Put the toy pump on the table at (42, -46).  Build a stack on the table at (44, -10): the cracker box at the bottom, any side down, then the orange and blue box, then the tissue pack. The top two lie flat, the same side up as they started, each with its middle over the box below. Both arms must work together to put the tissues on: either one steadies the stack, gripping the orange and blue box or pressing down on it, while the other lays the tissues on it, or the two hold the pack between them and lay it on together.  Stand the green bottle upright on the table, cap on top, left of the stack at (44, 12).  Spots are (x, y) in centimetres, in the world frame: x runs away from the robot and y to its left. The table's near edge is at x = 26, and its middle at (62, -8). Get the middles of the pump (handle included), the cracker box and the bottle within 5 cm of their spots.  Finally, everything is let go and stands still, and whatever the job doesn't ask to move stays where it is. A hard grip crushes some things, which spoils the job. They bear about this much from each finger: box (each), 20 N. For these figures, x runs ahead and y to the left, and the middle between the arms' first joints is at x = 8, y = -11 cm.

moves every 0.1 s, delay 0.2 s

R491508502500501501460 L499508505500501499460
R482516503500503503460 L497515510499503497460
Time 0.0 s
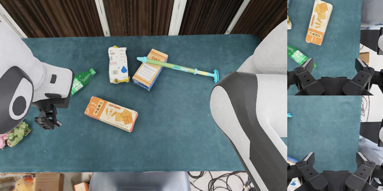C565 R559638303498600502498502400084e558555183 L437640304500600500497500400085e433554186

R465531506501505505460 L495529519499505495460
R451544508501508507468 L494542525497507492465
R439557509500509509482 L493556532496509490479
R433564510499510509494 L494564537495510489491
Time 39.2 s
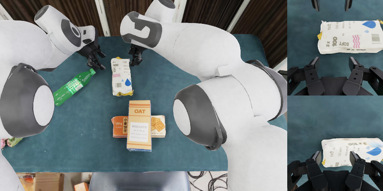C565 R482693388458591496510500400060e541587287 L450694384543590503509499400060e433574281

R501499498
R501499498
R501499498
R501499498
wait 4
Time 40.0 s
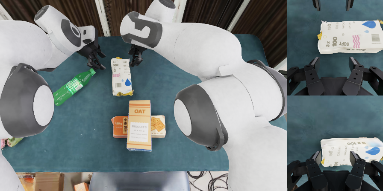C565 R483693387458590496510500400060e541586287 L450694384543590503509499400060e433574281

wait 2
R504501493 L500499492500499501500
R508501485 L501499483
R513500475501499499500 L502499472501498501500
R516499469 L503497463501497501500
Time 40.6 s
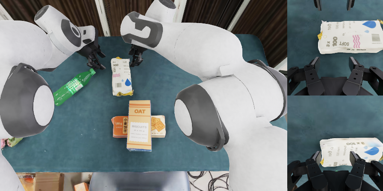C565 R483693386458591495510499400060e542585286 L450694384542590504510499400060e434573281

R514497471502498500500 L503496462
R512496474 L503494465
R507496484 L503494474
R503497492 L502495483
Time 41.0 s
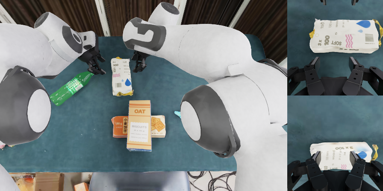C565 R488694377460591494511499401060e543579282 L451694375541591505513500401060e434570277

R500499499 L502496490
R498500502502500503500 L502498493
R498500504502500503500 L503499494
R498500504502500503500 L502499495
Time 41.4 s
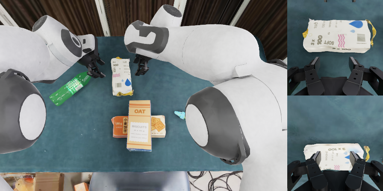C565 R489693375460592494512499401060e544576281 L451694373541591505513500401060e434567274

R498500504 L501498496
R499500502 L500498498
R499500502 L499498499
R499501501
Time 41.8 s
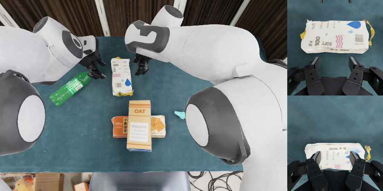C565 R489693376458591496512501401060e544576281 L452693372541591505512500401060e434567274

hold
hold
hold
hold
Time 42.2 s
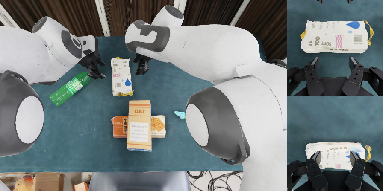C565 R489693376458591496512501401060e544576281 L451693372541591506513501401060e434566273

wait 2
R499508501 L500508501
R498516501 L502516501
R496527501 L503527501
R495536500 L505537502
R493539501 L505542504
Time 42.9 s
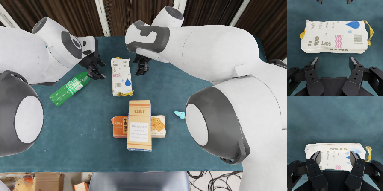C565 R489696375458591496512501401060e544578282 L452696371542591506513501401060e434568275

R493538502 L505543505
R490531503 L506536507
R488523505 L509529509
R484513506 L513518512
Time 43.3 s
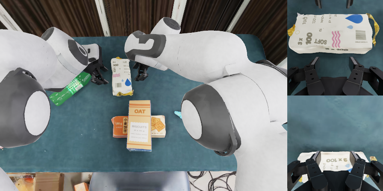C565 R488707374458591495512500401060e543582285 L454706369541591505512500401060e435571278

R481506506 L516510513
R479501506 L517506513
R479500506 L518504512
R482500506 L515505511
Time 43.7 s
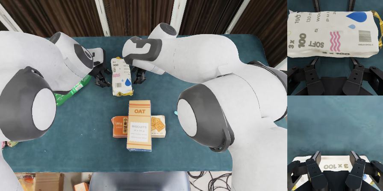C565 R484710373458591495513501401060e542585286 L457709370542591505512500401060e435573281

R482500505 L517505510
R482501504 L518505509
R481501504 L520505509
R480496504 L521500509
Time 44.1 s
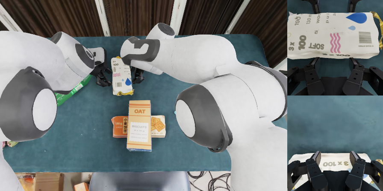C565 R484710374458591496513501401060e541585286 L457709371541591506512501401060e435574281

R479490504 L521494509
R478480503 L522484509
R477470502 L522474508
R477460500 L523464505
R476452496497500500500 L524456502497499500500
